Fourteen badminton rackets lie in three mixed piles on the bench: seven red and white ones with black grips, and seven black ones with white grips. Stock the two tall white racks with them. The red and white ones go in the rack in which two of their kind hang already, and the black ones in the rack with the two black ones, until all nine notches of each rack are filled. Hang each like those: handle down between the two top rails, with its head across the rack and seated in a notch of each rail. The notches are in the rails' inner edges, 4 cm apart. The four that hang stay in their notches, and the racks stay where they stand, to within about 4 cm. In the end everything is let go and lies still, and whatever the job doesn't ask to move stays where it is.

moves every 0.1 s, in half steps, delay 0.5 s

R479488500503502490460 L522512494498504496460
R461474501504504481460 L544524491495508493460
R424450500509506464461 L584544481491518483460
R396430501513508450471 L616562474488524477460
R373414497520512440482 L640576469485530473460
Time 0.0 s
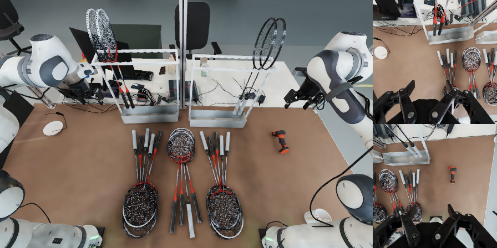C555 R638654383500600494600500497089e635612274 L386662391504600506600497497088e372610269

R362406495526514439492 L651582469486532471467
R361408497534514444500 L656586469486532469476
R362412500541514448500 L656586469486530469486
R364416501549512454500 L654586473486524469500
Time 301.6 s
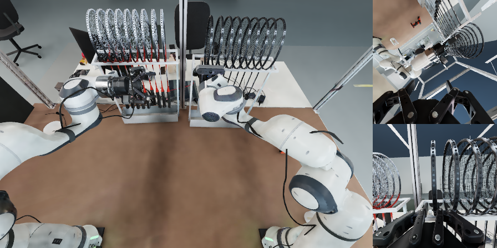C555 R527627438500498600600501500029e608623287 L476613377600495503495445583089e376609259

R533514410500504500540
R531514437500504500538
R529512457502504501528
R526512471502504501518
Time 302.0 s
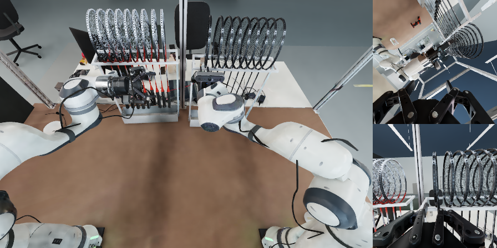C555 R525626424500498600600501500036e611618278 L476613377600495503495445583089e376609259

R520510477502504501509
R519508479
R516506479
R514502480
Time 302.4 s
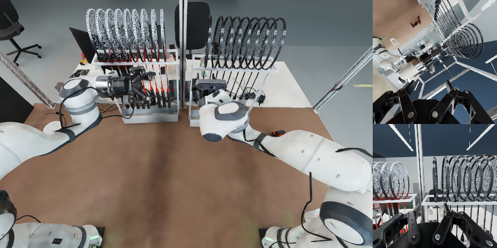C555 R526626414500498600600501500075e614614271 L476613377600495503495445583089e376609259

R510500487
R507498492
R504500500
R502500504
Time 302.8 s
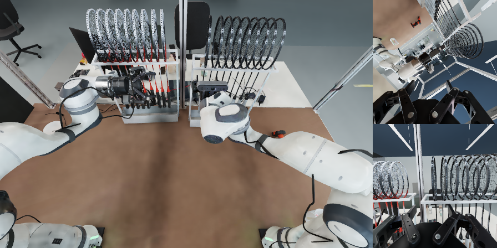C555 R528628413501499600600501499089e615613270 L476613377600495503495445583089e376609259

R499500506
R497500505
R495500504
R494500503
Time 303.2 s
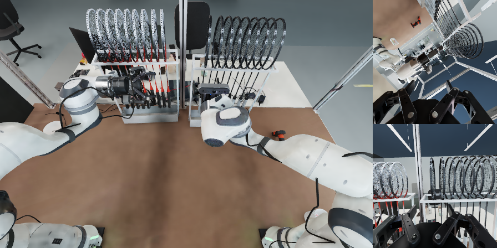C555 R529628411502498600600501498089e617612268 L476613377600495503495445583089e376609259

R495500504
R495500504
R495500504
R495500504
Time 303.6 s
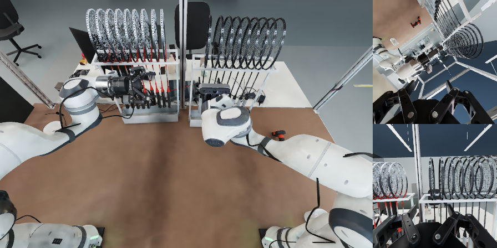C555 R530628411502497600600501498089e617612267 L476613377600495503495445583089e376609259

R495500504
R495500504
R495500504
R495500504
R496500502
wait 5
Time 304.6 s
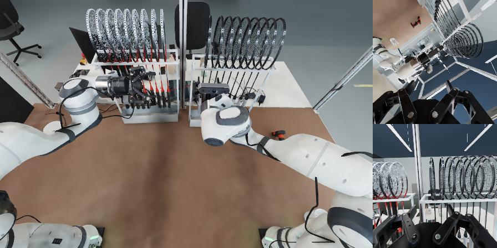C555 R529628411502497600600501498089e616612268 L476613377600495503495445583089e376609259

done
